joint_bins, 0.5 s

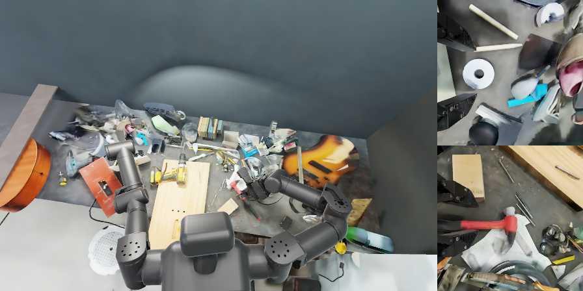R joints -66 -67 88 -120 -109 51 -30, 329 -181 60, 12 27 -95, 55 -82 -16, 43. L joints -56 15 12 -45 -18 78 -18, 587 465 49, 32 10 -94, 28 -96 0, 76. Camera 32 -40 1308, 44 -1 -90, -3 -100 0

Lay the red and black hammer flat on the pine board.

130 121 129 123 139 126 137 104 128 128 128 129 128 127 128 180
